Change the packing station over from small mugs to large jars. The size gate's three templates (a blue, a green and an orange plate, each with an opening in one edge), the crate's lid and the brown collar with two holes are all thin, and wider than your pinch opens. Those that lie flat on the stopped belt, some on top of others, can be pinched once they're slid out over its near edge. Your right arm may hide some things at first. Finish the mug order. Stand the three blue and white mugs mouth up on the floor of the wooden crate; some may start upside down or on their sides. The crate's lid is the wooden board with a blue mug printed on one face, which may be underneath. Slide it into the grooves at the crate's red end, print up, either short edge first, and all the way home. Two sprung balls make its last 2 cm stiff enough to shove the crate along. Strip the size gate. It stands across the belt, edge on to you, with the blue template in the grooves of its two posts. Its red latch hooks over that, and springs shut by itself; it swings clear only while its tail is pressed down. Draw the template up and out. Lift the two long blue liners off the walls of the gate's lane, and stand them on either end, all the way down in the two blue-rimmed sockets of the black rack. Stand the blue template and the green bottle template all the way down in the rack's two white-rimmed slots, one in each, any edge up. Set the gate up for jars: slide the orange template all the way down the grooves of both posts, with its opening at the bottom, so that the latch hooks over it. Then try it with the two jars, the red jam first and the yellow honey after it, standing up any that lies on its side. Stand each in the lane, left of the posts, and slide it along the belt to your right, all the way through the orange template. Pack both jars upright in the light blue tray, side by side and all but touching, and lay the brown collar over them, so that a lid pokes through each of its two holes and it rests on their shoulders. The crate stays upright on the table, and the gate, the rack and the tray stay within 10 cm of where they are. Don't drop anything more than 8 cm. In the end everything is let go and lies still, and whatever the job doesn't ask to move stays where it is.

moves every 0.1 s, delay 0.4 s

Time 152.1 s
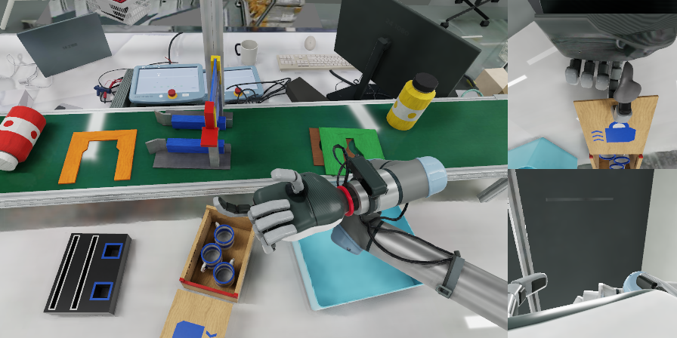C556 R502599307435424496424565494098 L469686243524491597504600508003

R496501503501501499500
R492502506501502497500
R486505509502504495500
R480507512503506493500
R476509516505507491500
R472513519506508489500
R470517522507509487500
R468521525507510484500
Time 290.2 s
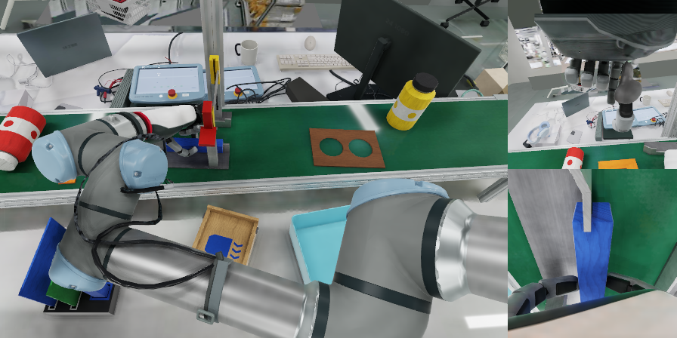C556 R467655374538592500500500600025 L402556359500600501494499600041

R500478501
R500475502
R500475502
R500473502
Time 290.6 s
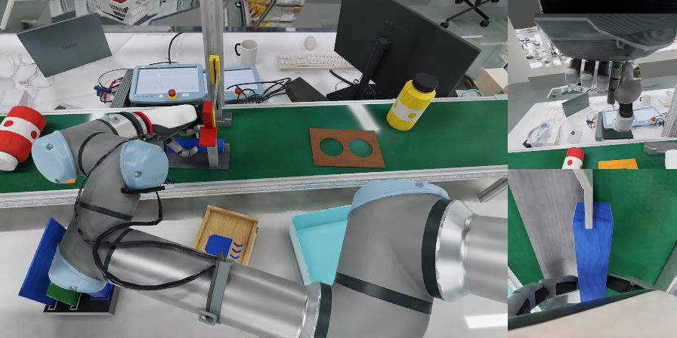C556 R467654373538592500500500600025 L402556359500600501494499600041

R499472502
R499476502
R499481502
R499486503
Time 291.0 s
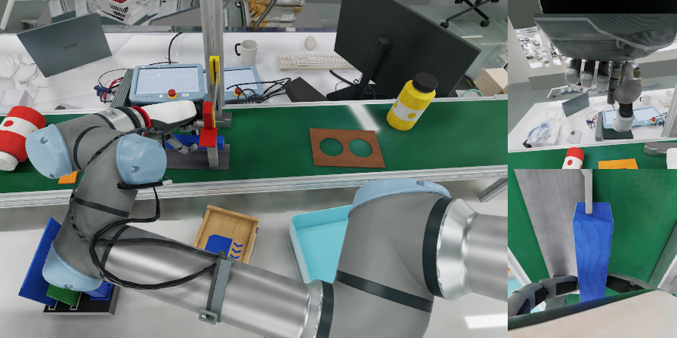C556 R468649373539592500500500600025 L402556359500600501494499600041

R499490503
R499492503
R498493502
R498494502
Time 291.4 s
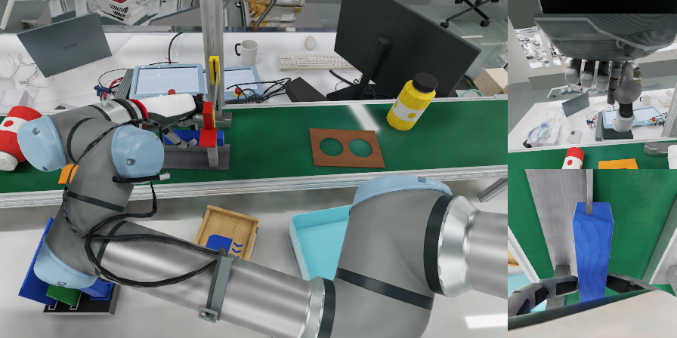C556 R468645373539592500500500600025 L402556359500600501494499600041

R499495502
R499496502
R500498501
hold
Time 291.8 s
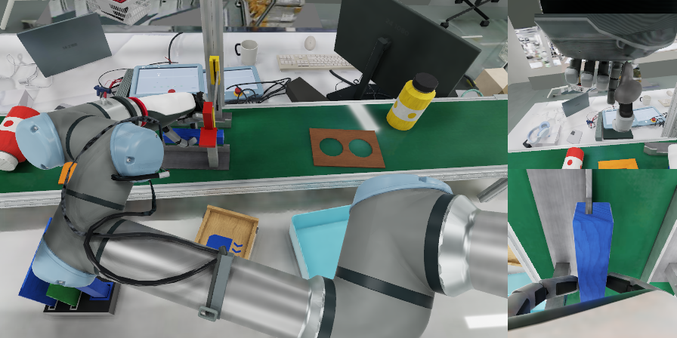C556 R468644373538592500500500600025 L402556359500600501494499600041

hold
hold
R501502500
hold
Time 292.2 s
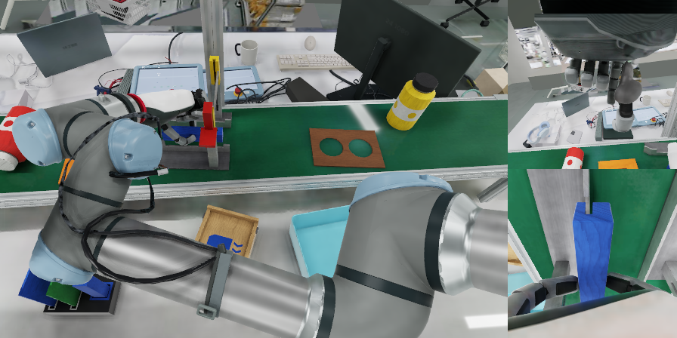C556 R467642373538593500500500600025 L402556359500600501494499600041

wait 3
R494499504503499504490
R479489512510496514490
R462472520519492527490
R450449523527489540490
R450433519529489545490
R460433511526491541490
R474447505518494530490
R485465500511496519490
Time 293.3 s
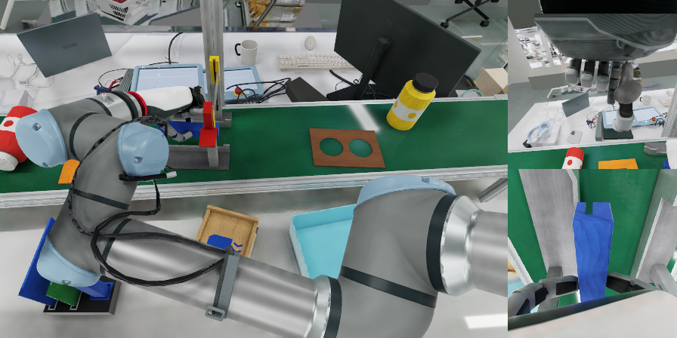C556 R462639377525596511497490599025 L402556359500600501494499600042

R492481499506498510490
R496491498503499505490
R497496498502499503490
R498498498
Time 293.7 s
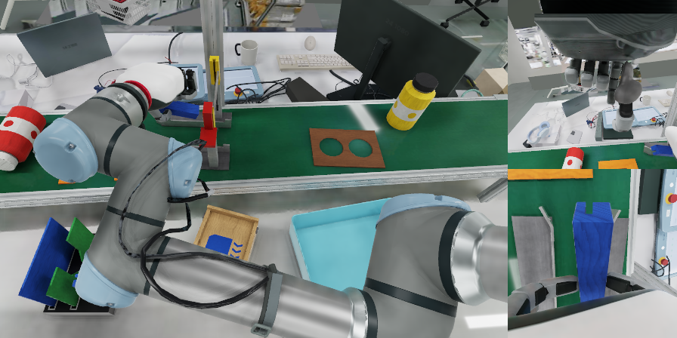C556 R453625381493595531496468595025 L402556359500600501494499600042

R499499498
hold
hold
hold
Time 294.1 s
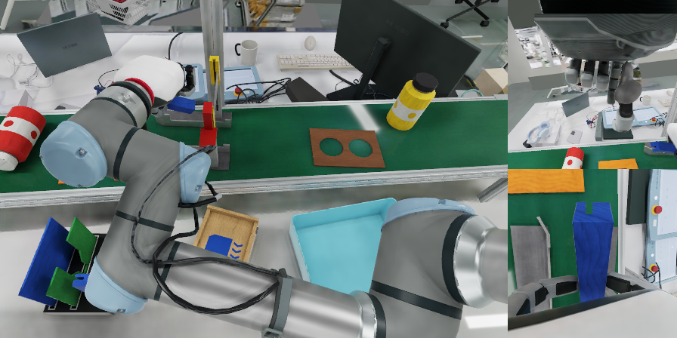C556 R452623381489594534497466594025 L402556359500600501494499600042

hold
R491507489500499504490
R469523458503496515490
R445538412505493531490
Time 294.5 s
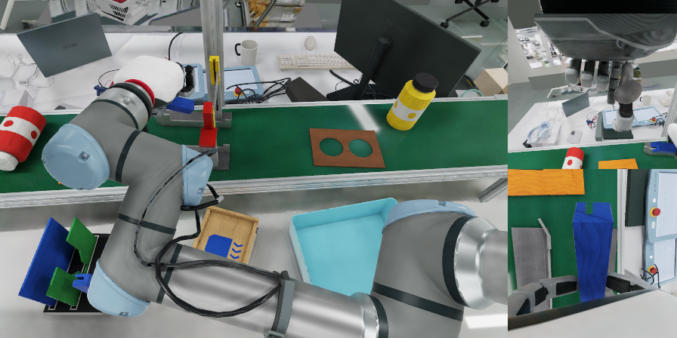C556 R452622380488593534497465594025 L402556359500600501494499600042

R450535418505493529490
R443537380505492542490
R460525405503494533490
R463520378502494542490
R474512369500495545490
R483507394499497537490
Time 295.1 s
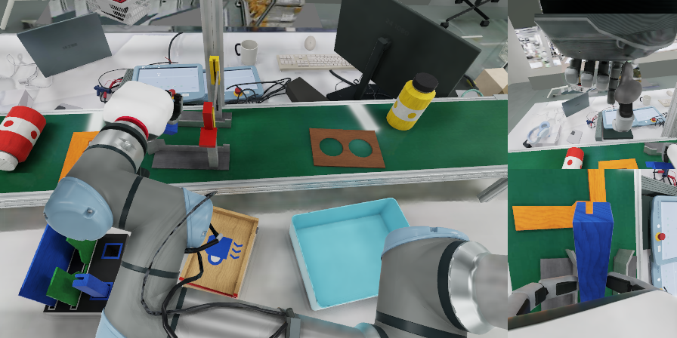C556 R440631363466587537499461592025 L402556359500600501494499600042

R492502410499498531490
R498499443499499520490
R500498466499499512490
R500498482499500507490
